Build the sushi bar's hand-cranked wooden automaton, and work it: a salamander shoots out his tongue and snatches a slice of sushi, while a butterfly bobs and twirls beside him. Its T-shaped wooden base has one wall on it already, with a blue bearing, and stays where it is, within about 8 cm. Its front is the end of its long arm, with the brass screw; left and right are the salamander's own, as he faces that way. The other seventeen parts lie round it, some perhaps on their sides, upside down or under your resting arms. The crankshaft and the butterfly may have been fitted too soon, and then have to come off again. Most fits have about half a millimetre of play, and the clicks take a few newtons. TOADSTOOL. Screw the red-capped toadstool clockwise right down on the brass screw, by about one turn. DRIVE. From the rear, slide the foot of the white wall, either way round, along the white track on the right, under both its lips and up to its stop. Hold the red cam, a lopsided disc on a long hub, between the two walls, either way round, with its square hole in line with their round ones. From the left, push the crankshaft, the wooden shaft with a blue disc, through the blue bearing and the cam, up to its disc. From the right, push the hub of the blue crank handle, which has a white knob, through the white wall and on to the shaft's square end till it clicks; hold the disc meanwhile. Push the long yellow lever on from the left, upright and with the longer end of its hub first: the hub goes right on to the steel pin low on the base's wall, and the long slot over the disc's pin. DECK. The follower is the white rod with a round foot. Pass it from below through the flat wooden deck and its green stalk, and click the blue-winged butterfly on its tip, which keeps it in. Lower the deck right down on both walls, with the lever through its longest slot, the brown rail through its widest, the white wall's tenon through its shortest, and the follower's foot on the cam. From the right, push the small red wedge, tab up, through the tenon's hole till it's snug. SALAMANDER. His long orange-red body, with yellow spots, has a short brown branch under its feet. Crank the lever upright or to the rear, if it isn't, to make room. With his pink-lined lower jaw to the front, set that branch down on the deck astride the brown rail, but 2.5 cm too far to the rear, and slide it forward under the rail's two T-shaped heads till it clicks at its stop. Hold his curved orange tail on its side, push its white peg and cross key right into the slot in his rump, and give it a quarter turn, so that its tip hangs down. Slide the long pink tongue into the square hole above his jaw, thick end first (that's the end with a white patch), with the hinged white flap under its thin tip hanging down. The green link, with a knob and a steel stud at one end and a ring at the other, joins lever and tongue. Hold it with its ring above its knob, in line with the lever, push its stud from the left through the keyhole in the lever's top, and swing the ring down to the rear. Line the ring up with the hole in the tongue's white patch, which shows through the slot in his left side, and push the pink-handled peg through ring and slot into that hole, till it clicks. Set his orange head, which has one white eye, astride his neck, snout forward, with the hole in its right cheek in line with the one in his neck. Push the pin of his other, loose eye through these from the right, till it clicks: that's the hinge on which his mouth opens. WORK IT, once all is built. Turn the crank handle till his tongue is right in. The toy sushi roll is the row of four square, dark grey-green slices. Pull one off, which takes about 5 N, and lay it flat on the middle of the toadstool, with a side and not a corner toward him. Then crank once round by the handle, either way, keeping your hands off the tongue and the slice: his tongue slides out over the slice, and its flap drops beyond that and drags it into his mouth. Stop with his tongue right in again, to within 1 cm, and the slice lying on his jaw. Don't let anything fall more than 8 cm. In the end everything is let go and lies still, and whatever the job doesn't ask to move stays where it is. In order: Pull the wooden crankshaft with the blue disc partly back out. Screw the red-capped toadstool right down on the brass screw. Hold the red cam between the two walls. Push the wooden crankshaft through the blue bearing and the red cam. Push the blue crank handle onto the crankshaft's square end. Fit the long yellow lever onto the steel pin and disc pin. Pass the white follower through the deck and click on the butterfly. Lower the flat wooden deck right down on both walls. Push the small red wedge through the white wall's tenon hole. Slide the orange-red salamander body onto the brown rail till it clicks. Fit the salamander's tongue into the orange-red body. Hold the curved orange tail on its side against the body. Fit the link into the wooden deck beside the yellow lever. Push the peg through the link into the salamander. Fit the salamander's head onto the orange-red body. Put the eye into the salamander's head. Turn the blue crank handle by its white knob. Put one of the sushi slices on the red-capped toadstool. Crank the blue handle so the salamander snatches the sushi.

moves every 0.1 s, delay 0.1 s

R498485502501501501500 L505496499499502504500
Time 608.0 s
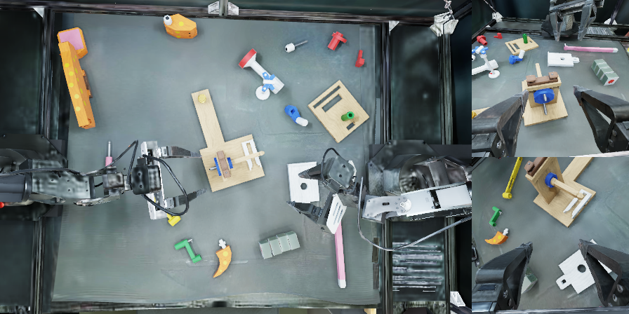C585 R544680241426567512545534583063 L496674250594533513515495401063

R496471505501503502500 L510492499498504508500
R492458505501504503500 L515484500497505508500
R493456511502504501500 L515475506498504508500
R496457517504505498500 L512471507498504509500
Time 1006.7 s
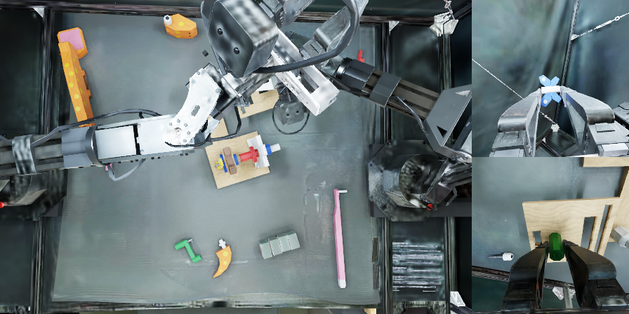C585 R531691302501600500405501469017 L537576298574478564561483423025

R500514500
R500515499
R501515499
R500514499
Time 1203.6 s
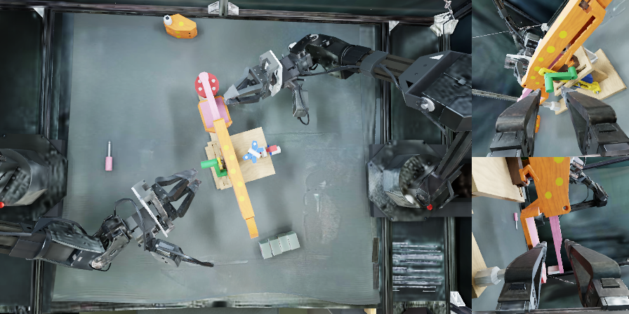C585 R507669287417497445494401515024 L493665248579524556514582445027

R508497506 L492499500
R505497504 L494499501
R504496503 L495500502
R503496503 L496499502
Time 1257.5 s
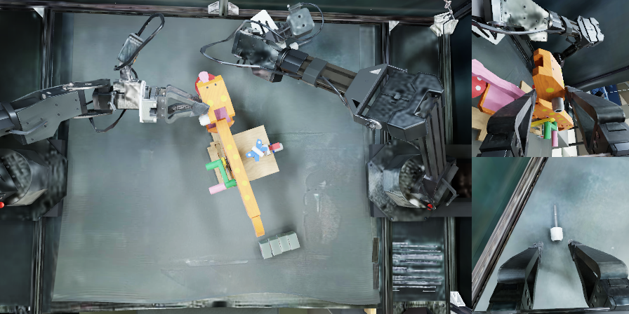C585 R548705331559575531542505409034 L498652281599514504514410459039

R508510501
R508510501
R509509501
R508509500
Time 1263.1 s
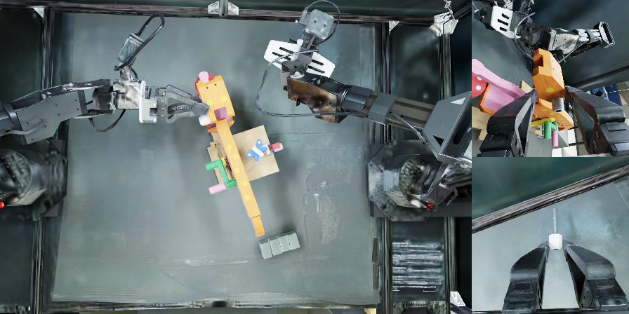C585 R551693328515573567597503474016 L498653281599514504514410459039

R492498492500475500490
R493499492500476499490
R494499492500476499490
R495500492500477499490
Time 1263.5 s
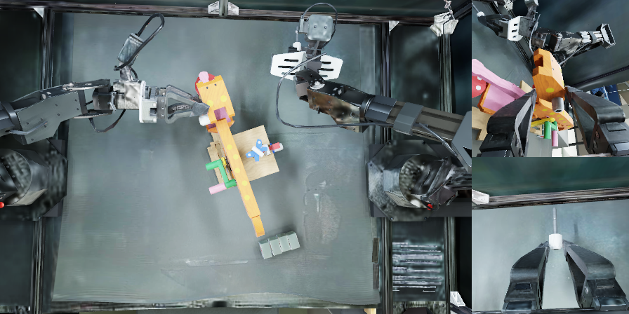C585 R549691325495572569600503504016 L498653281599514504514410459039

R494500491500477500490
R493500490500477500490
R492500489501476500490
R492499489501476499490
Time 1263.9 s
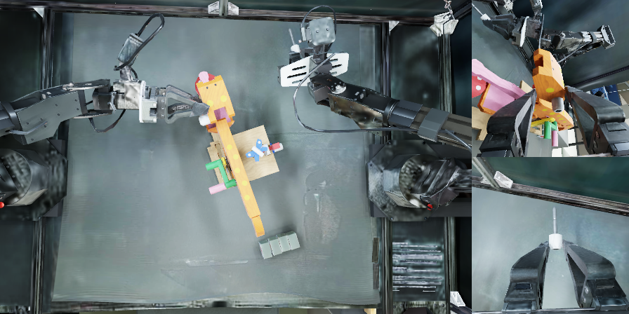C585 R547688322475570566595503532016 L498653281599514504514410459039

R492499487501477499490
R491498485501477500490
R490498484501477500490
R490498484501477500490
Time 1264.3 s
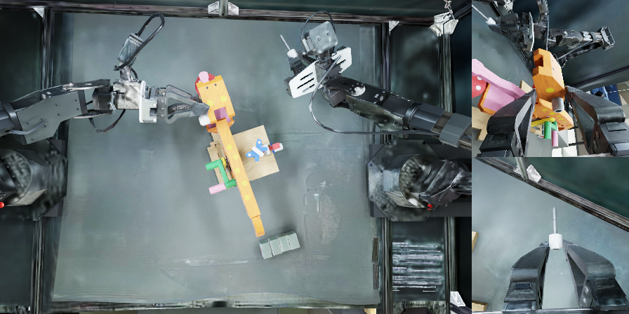C585 R545685318456568559581502558016 L498653281599514504514410459039

R489497482501476500490
R488497482501476500490
R488496481501477500490
R487496479501477500490
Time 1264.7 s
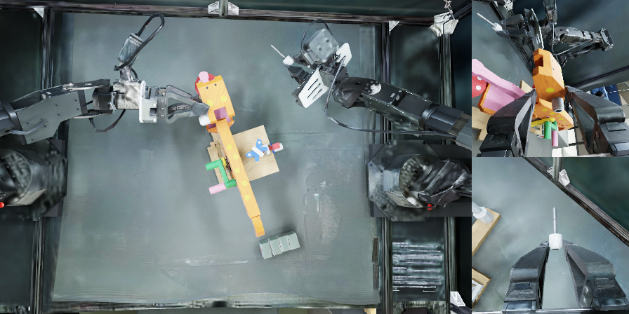C585 R541681312440565547561500579016 L498653281599514504514410459039

R487495479502477500490
R486496478501477500490
R486495478501478500490
R485494478501477500490
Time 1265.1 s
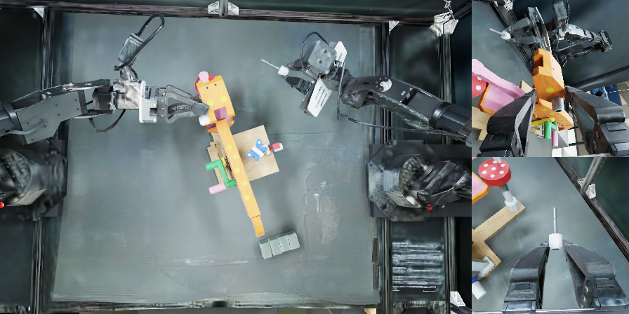C585 R538678304429563531536495593016 L498653281599514504514410459039

R484490479502477501490
R483489479501477501490
R483488479501477501490
R483488478501477501490
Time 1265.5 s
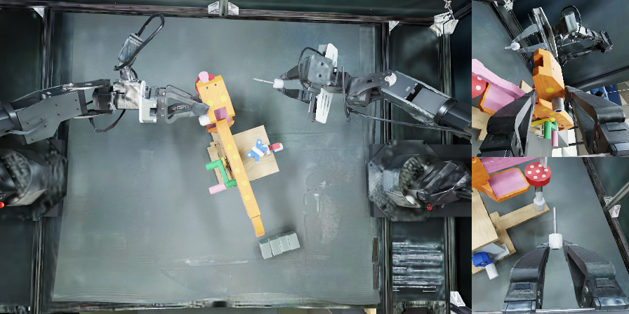C585 R534673296422562512508491599016 L498653281599514504514410459039

R483489479501479500490
R485492482500482500490
R487495485499485500490
R489500489498490499490
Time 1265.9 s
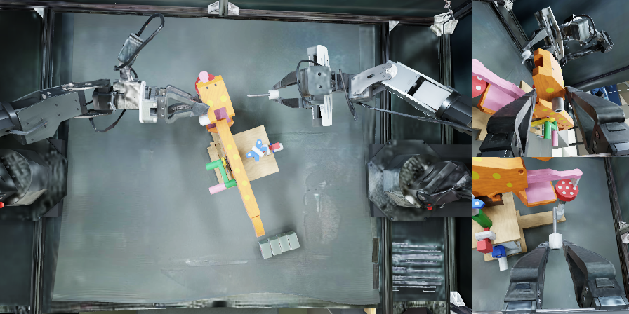C585 R531668290421561496485487598016 L498653281599514504514410459039

R490501491497492499490
R489502491497492499490
R489502491497492499490
R489501491497492499490
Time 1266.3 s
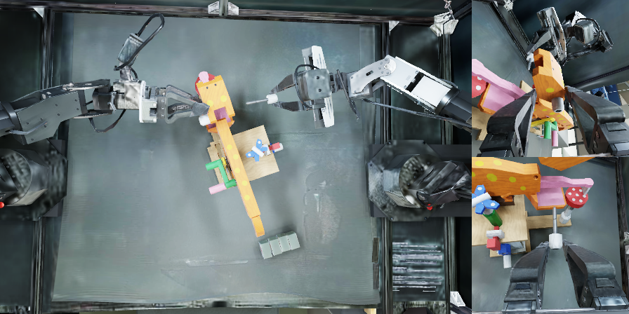C585 R530667288422562490477486596016 L498653281599514504514410459039

R489501490498492500490
R489502489497492500490
R490503491497494499490
R491503494497496499490
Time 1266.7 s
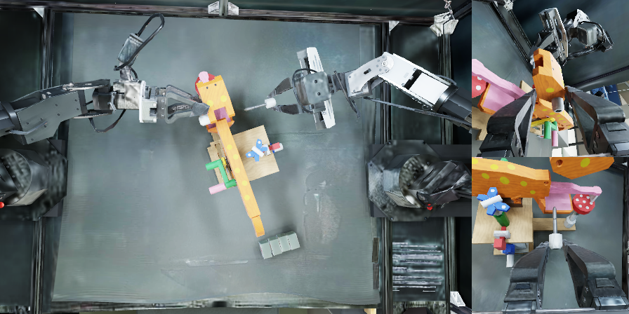C585 R529666285423562484469485594016 L498653281599514504514410459039

R492504496497498500490
R492505497496499500490
R492505497496500500490
R493506496496499500490
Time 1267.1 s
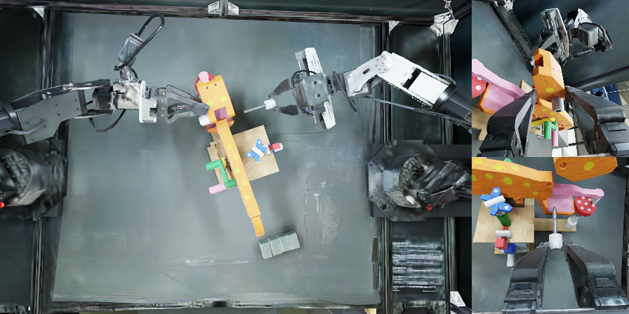C585 R528666285424563483468485593016 L498653281599514504514410459039

R494502497497499500490
R496501499
R498500499
hold
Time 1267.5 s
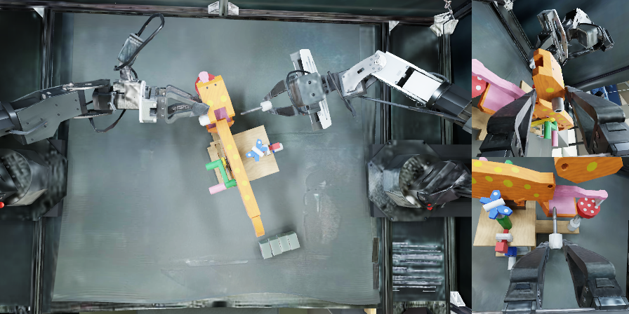C585 R527667284424562481467487593016 L498653281599514504514410459039

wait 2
R500499499 L500504500
R499497499500499498490 L500507499
R499496498500498497490 L500510499
R499497498 L500511499
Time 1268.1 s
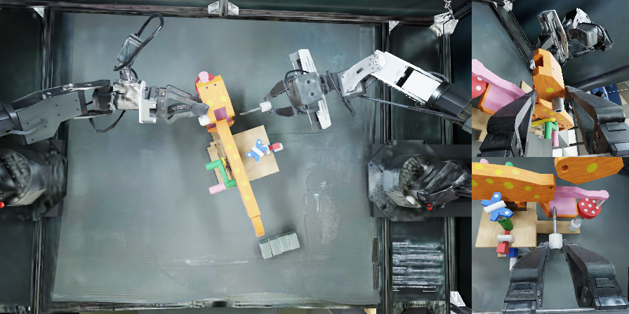C585 R526666284425563480466489593016 L498653281599513504514410459039

R499498498501498498490 L500510499
R499497498502498497490 L500510499499501501490
R499496498502498497490 L500511499
R500497499 L500510500
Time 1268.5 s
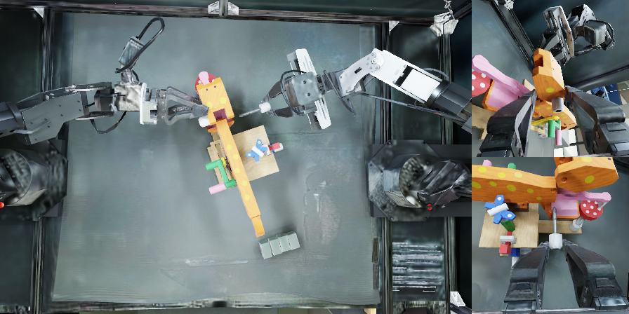C585 R526665283428566479464490593016 L498656280599514503514410459039

R500498500 L500507500
R500498501 L500504500
L500505500
L499504501
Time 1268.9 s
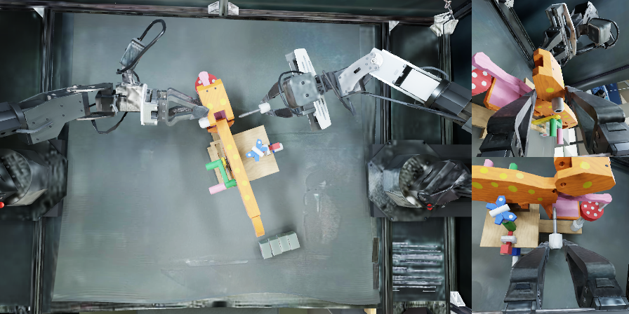C585 R526665283428566479463489592016 L498657280599514503514410459039

L500503501
L500503500
hold
hold
hold
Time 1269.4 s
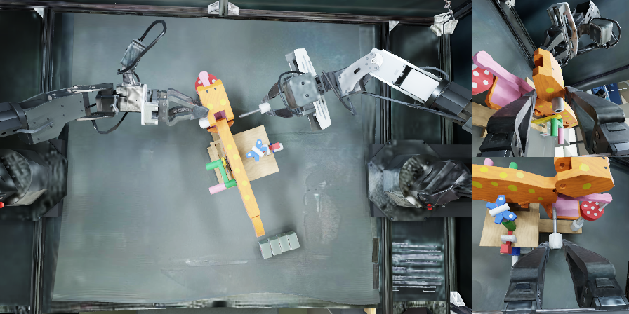C585 R526665283428567479463489592016 L498657280599514503514410459039

hold
L500503500
L500504500
L500505500
L500506500
L500506500
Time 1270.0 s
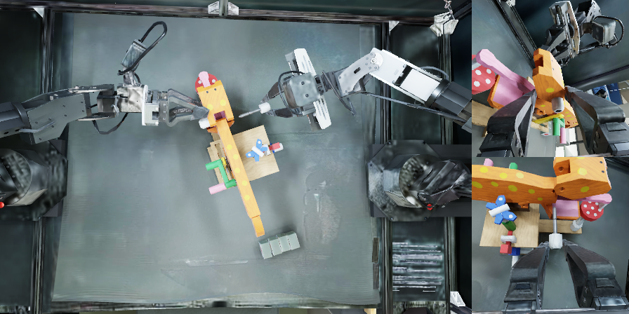C585 R526665283428567479463489592016 L498659280599514503514410459039

L500505500
L500505500
L500505500
L500503500
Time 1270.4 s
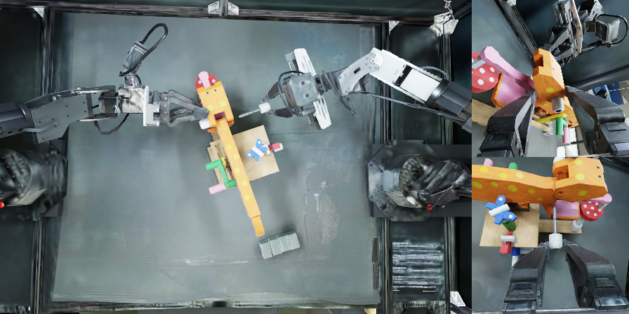C585 R526665283428567479463489592016 L498661280599514503514410459039

hold
hold
hold
R499500499 L500503498
R497500499 L501504497
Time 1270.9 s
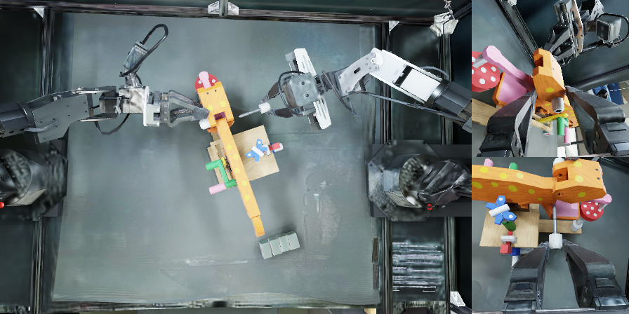C585 R526664283428566479463489592016 L498661280599514504515410459039

R496500499 L501504497
R495500499 L502505495
R496501499 L502505495
R496502499 L502505494
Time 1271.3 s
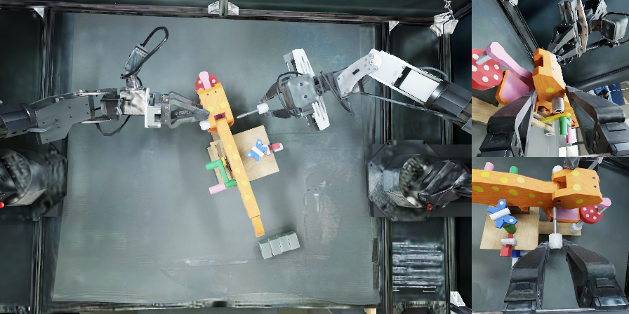C585 R525663282428566480463488592016 L498663280599515504515410459039

R497503500 L501503496
R498504500 L501502497
R500505501
R500506501 L501499498
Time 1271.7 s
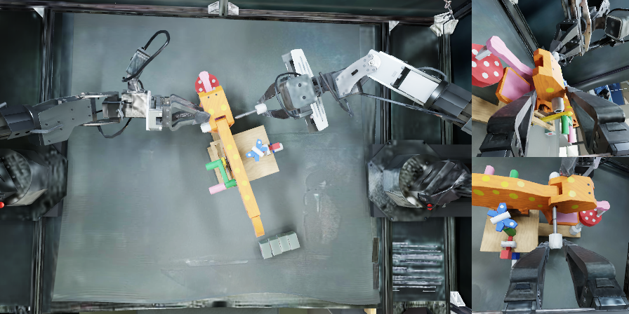C585 R524663282428566480463488592016 L498664279599515504515410459039

R500506501
R500505500 L500499498
R500503500
hold
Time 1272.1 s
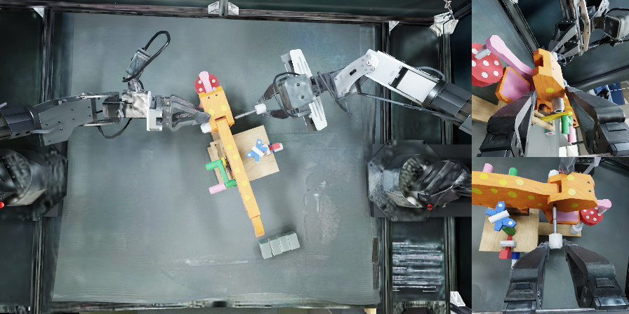C585 R524664282428566479463489592016 L498664279599515504515410459039

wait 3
R499500499 L500498499
R499500498 L501498498
R499501498 L501498498
L500497500
L500497501
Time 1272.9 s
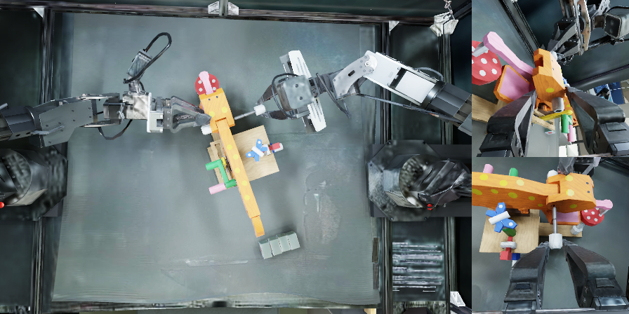C585 R523664282428566479463489592016 L499664278599515503515410459039

L500498501
L500498501
L500498501
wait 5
R499500499
R498499499 L500499501
R497500498
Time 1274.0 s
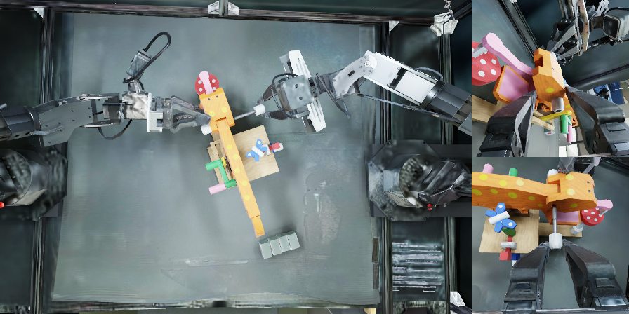C585 R523664282428566479463489592016 L499664278599515503515410459039

R496499498
R496500498
R495499499
R495499500
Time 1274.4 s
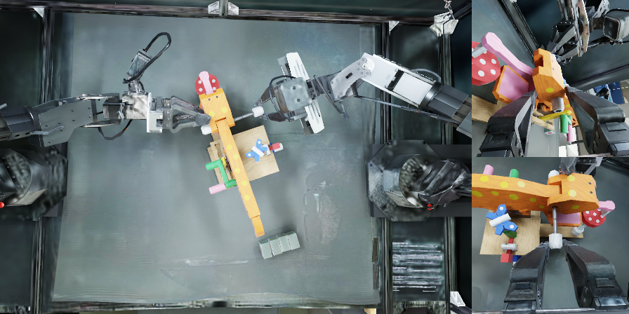C585 R522665281428567479463489592016 L499664278599515503515410459039

R495499500
R496499499
R497498499
R497499499
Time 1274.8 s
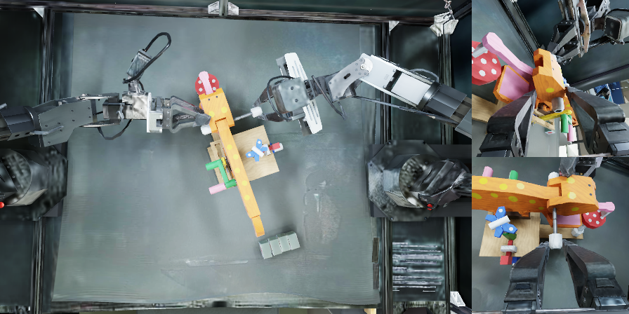C585 R522665281428567479463489592016 L499664278599515503515410459039

R497499500
R497499500
R498499500
hold
hold
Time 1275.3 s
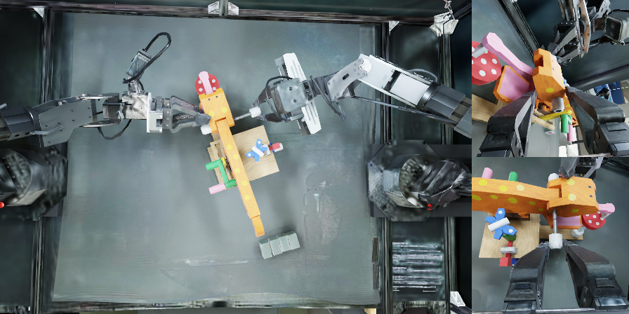C585 R521664281428567479463489592016 L499664278599515503515410459039

hold
R499498501
R498498501 L500498501
R497499500
R496499500
R495499499
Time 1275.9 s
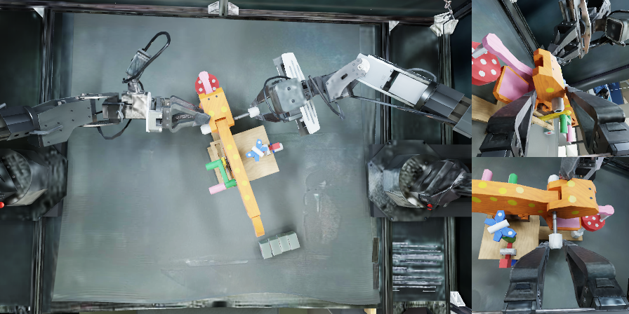C585 R520664280428567479463489592016 L498664278599515503515410460039

R495499499
R495500499
R496500499
R495499499
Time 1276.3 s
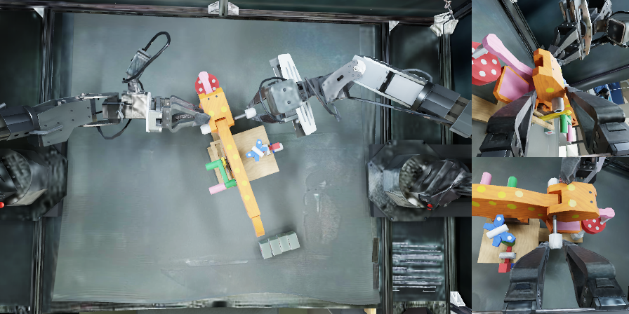C585 R518664280428567479463489592016 L498664278599515503515410459039

R495500498
R495499498
R495500499
R497500499
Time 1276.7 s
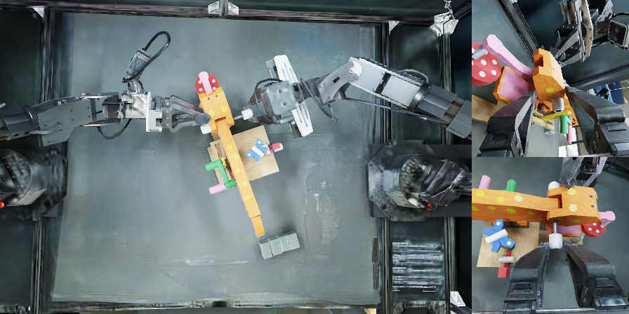C585 R517664279428567479463489592016 L498663278599515503515410459039

hold
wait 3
R498499499
R496499499
R495499498
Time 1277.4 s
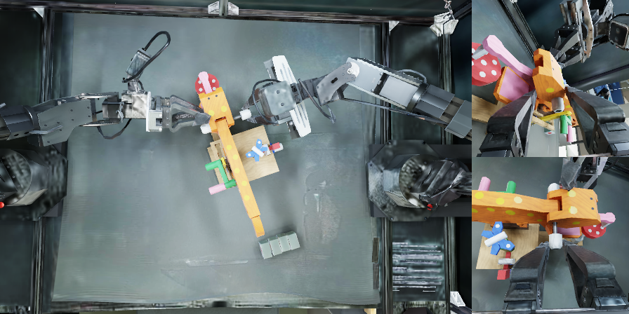C585 R516664279428567479463489592016 L498663278599515503515410459039

R496500498
R495499498
R495500498
R495499499
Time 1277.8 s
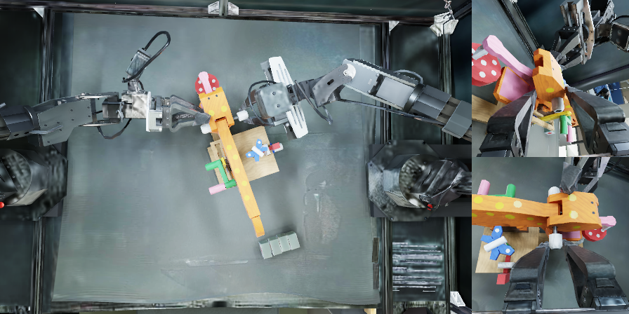C585 R514664278428567479463489592016 L498663278599515503515410459039

R495499498
R495499498
R494500498
R493500497
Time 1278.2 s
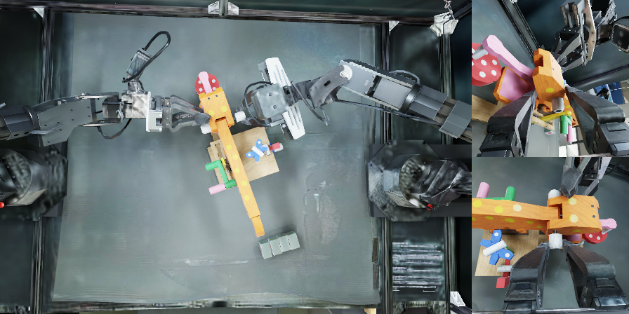C585 R513664278429567480463489592016 L498664278599515503515410459039

R492499497
R493498497
R496498498
R498499499
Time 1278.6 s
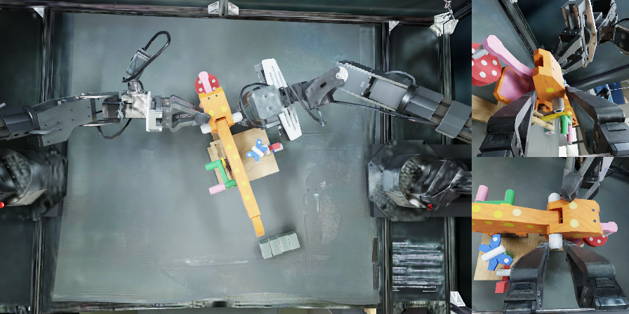C585 R512664278429567480463489592016 L498664278599515503515410459039

R498498499
R498498499
R498499499
R498498498
R498499498
R498499499
R498498499
R498499499
R498499499
R498499498
R498499498
R496497495499500501490 L500499501499499499490
R496497492498500501490 L500499503
R494496489497499502490 L500498505499498499490
R493495488497499502490 L500498506499498499490
R492495486497498503490 L500498506498497499490
